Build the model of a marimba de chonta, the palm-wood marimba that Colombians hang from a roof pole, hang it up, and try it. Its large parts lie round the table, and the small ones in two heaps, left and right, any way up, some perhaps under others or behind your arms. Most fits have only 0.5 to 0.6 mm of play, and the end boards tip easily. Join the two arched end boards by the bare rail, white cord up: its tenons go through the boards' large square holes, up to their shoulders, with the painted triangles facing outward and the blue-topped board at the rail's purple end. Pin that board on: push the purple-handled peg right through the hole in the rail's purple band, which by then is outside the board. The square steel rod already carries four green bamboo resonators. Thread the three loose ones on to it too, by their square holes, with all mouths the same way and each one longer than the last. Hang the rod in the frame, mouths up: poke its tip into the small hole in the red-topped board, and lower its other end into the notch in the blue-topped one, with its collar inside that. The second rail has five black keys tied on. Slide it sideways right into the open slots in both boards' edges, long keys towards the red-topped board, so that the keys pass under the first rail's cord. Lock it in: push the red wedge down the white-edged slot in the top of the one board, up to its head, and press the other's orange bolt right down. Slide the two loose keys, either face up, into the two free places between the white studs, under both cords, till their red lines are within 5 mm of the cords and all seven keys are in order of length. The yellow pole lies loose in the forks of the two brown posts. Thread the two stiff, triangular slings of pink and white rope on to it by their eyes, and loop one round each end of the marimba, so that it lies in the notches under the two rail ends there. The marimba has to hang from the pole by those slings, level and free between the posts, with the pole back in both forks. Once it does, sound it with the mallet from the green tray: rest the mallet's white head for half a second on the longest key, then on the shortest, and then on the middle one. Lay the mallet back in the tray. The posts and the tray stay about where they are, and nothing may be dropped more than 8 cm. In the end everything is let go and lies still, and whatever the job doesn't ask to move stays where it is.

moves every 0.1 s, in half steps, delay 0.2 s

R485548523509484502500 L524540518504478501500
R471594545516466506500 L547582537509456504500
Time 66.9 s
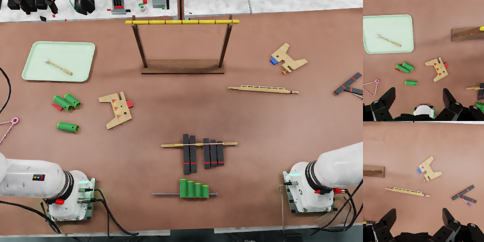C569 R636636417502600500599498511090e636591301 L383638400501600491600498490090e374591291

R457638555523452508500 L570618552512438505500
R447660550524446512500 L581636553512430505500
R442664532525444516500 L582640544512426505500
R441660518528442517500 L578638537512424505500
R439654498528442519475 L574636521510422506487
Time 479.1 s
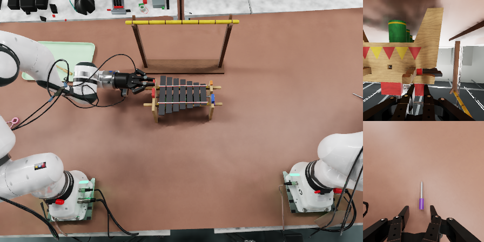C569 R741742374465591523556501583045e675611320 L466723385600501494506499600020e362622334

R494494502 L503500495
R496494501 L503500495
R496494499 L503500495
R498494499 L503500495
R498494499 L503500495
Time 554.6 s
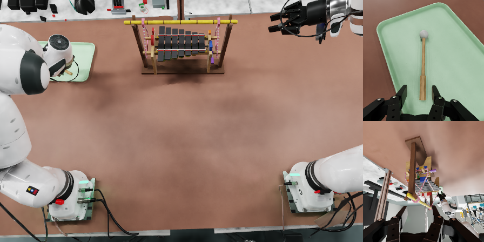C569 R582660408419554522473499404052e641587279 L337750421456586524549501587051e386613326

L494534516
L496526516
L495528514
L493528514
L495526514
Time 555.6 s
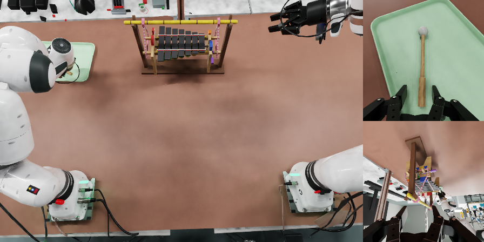C569 R582660408419554522473499404052e641587279 L336755422455586524550501587051e386617330

L498514509
L498510507501500498460
L499506504501500498460
L501502502500500500460
L502498499500498500467
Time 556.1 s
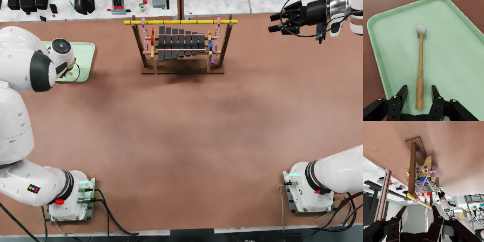C569 R582660408419554522473499404052e641587279 L335757423457587525550500587033e386619331

L504496499500498500483
L503498497500498500486
L501498496500500500486
L501498496500500500486
L501498496
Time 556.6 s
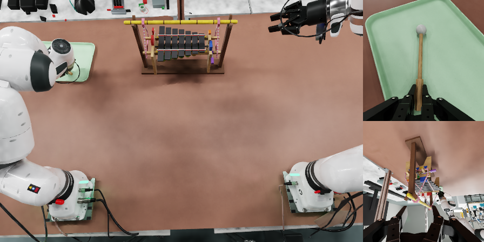C569 R582660408419554522473499404052e641587279 L336757424457587525549499587015e385619332

L501498496
L501498496
L501498496
L501498496
L501498496
L499498496
L499498496
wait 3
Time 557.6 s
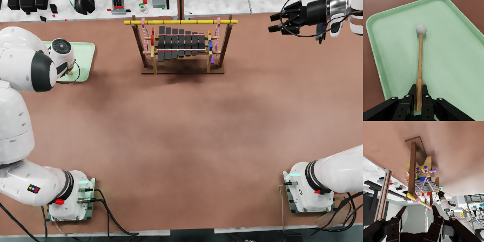C569 R582660408419554522473499404052e641587279 L335757423456586525549500587015e386618331

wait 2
L501464498
L501428498
L521398480498502499490
L540380456496506499490
L576394419493512498490
L601412392491516496490
L617430375491518496490
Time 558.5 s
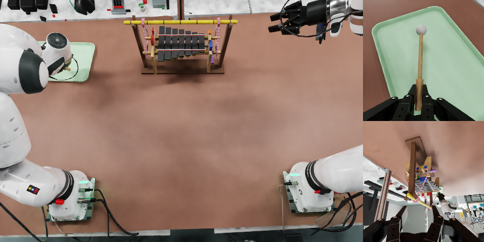C569 R582660408419554522473499404052e641587279 L340744422458587527551498586015e384610322

L622440370493518496490
L621438374495518497490
L618434379495518497490
L617428388497518497490
L614422394497520497490
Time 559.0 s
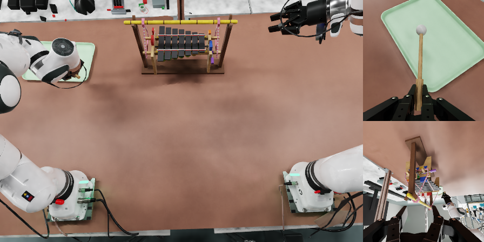C569 R582660408419554522473499404052e641587279 L365735401465590527561500579015e381595302

L616416402499522496490
L616412408499522496490
L619408418499524498490
L621408426499524496490
L628408436497524497490
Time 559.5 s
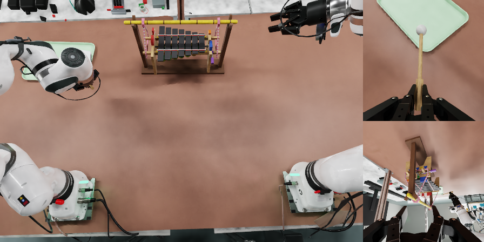C569 R582660408419554522473499404052e641587279 L393724380474592528573500568015e370589282

L631410448497526497490
L635410461498526499490
L636410474496526499490
L641410491496524501490
L646410502496524501490
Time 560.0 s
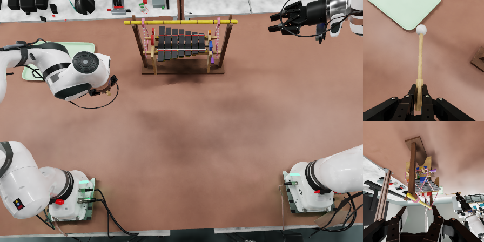C569 R582660408419554522473499404052e641587279 L418713368482595528582499557015e364588273

L649414514498522501490
L653422521497522503490
L657432530497520505490
L663438535498520507490
L659446538498518507490
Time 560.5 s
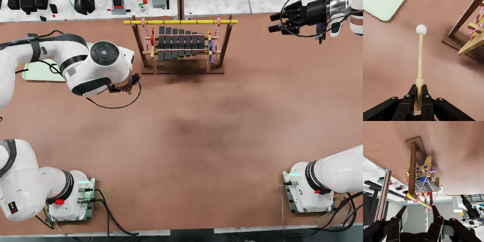C569 R582660408419554522473499404052e641587279 L446699364491596526590496544015e370588275

L656450539498518507490
L640454543498516507490
L629458548498514507490
L601468568498510507490
L581480584498508507490
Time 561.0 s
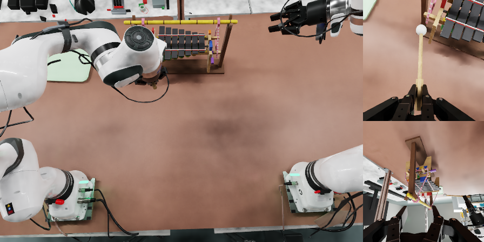C569 R582660408419554522473499404052e641587279 L474691366495597524594497533015e386590281

L552492602500504506490
L531502614500502506490
L515506618502500506490
L509506618502500506490
L508504606
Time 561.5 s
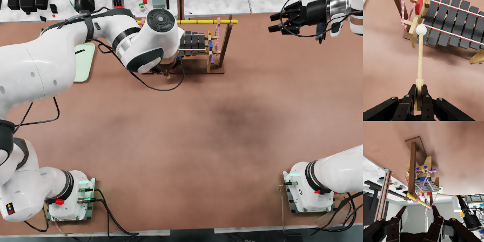C569 R582660408419554522473499404052e641587279 L483691380495597523595498530015e399594287

L512504596
L512510575
L510516559
L509510541
L508504531
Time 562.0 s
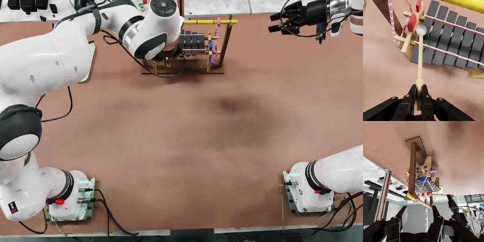C569 R582660408419554522473499404052e641587279 L483694393494597524595498530015e405598293

L509496527
L509492525
L506492523
L506492523
L505496519
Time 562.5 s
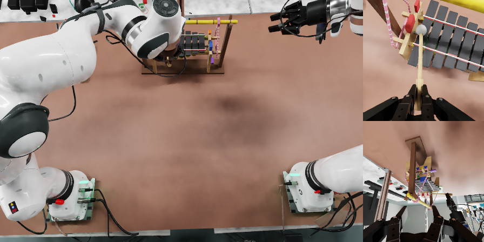C569 R582660408419554522473499404052e641587279 L483695395493597524595499530015e407600295

L503498512
L503500505
hold
hold
L499498496
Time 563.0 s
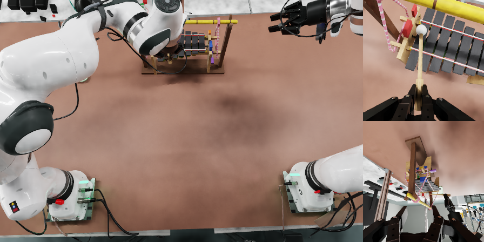C569 R582660408419554522473499404052e641587279 L484695397493597524595499530015e408601296

L497498497
L497498497
L497498497
L497498497
L497498497
L497498497
L497502497
L497504495
L497508495
L497512495
L497514495502500501490
L497514495
L499514496
L499512498
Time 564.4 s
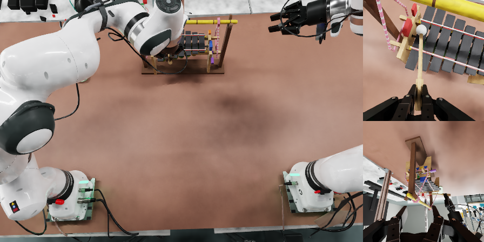C569 R582660408419554522473499404052e641587279 L484695397492597524595500530015e409601296

L500512500
L500512500
L502512501
L502512501
L503512503
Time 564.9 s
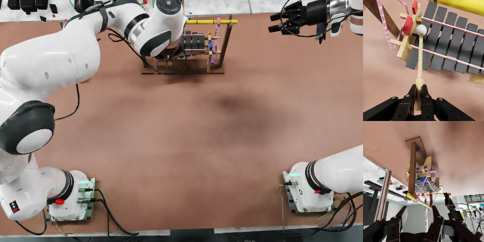C569 R582660408419554522473499404052e641587279 L484696396492597523595501530015e409601296

L503514503
L503514503
L503516505
L503516503
L503518503
L503520503
L503522503
L501520504
L501520504
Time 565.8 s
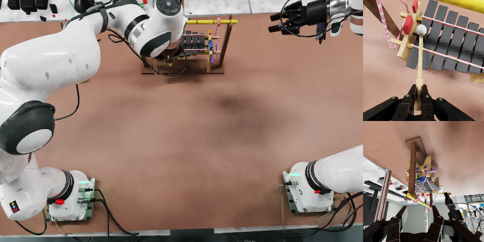C569 R582660408419554522473499404052e641587279 L484697396492597523596501530015e409601296

L501520504
L501520504
L501520504
L501516504
L501512502
L499504502
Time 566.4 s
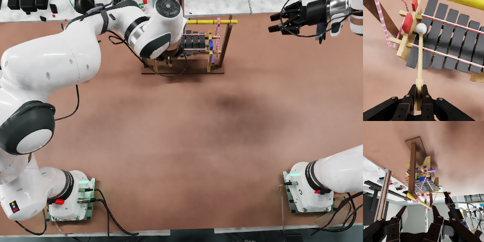C569 R582660408419554522473499404052e641587279 L484699396493597524596500529015e409601296

hold
hold
L501496502
L501496502
L501494502
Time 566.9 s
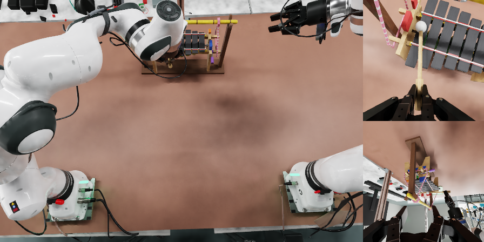C569 R582660408419554522473499404052e641587279 L484700396492597525595500530015e409601297

L501494502
L501494502
L501494502
L501496502
L501496502
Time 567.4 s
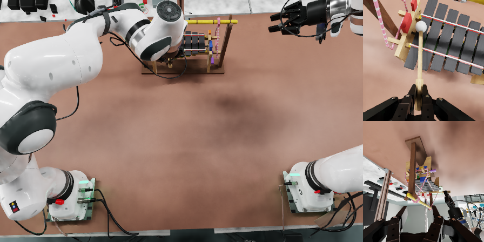C569 R582660408419554522473499404052e641587279 L484700396492597525595500530015e409601297

L500496500
L500496500
L500472500493500498490
L500450500488500495490
L518446497484514496490
L538450494482528496490
L559470490484542496490
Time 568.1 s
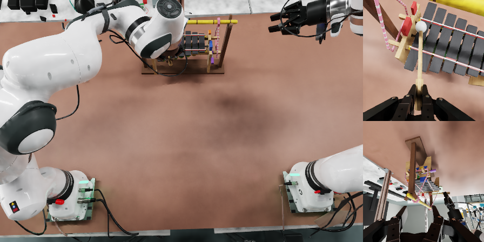C569 R582660408419554522473499404052e641587279 L485695398493597525595500530015e409601297

L574490488487550497490
L582506490487554499490
L586516495487556499490
L587516499489556499490
L585514502489556499490
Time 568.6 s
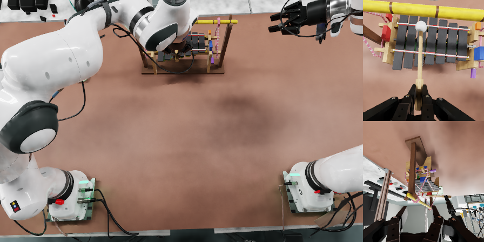C569 R582660408419554522473499404052e641587279 L496690396499597524600501501015e411603298

L563510502489540499490
L554514500489534499490
L548518500489532499490
L539516498489526497490
L526522497489518497490
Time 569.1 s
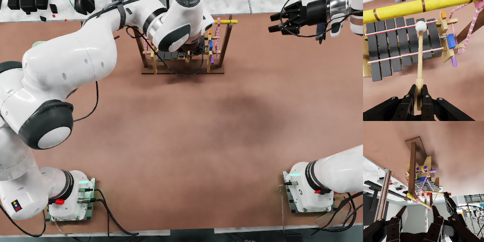C569 R582660408419554522473499404052e641587279 L508691397504597523597503474015e416608302

L515528496489512497490
L511526495489508497490
L509524495488506495490
L510520497490506494490
L510518497490506494490
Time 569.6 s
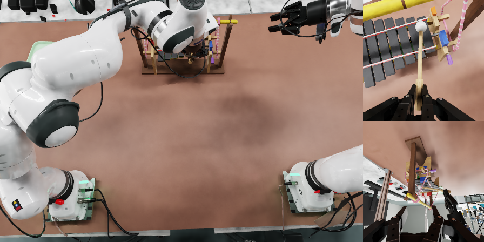C569 R582660408419554522473499404052e641587279 L509694397503597522596504471015e418610303

L512516497490506494490
L512516497490506494490
L512516497490506492490
L512516497492506492490
L512516499492506492490
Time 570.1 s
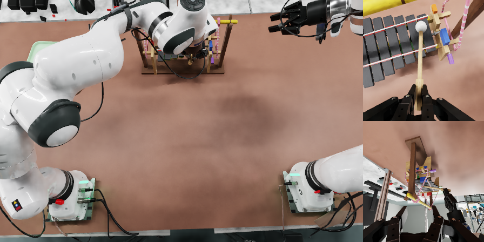C569 R582660408419554522473499404052e641587279 L509696396503598522596504471015e418610303

L512518497492506494490
L509518495490506494490
L509518495490506494490
L509518495490506494490
L509516495492506494490
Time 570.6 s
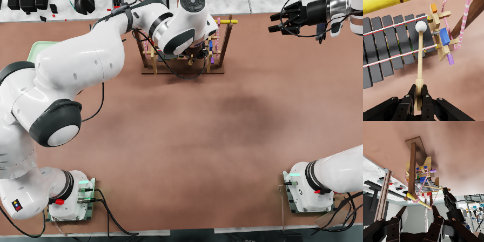C569 R582660408419554522473499404052e641587279 L509697397503598522596504471015e419611304

L509516495492506492490
L509516495492506492490
L507518494490506494490
L507520494490506494490
L506518492490506494490
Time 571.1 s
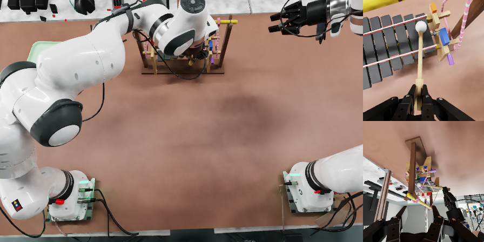C569 R582660408419554522473499404052e641587279 L510697397503597522596504471015e419611304

L507516494490506494490
L507514494492506494490
L507512494492506494490
L507512494492506494490
L505510495492504494490
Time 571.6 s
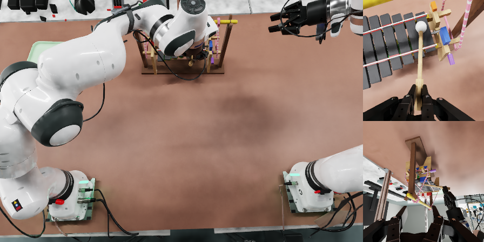C569 R582660408419554522473499404052e641587279 L510698397503598522595503470015e419611304

L503510495493502496490
L500510494
L500508494
L500508494
L501504496
